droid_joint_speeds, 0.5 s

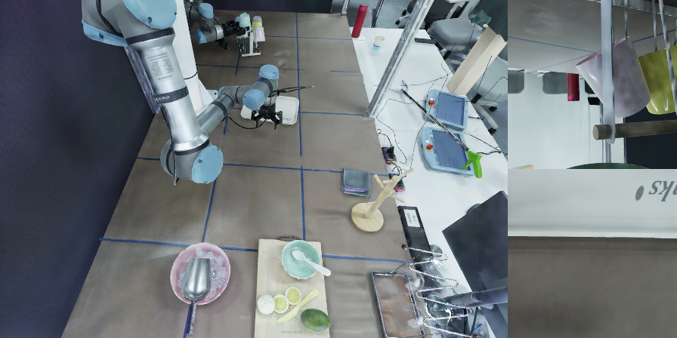R joints 33 -65 102 -87 113 -18, 420 -211 74, 0 1 -100, 99 -13 0, 87. L joints 10 -94 -128 -2 -47 -5, 258 496 215, 78 62 -9, -63 78 1, 71. Camera 419 -1130 1006, -4 58 -82, 100 7 0

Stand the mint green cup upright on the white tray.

[0.00, 0.00, 0.00, 0.00, 0.00, 0.00, 0.01, 0.03, -0.01, -0.01, 0.10, 0.07, -0.06, 0.64]
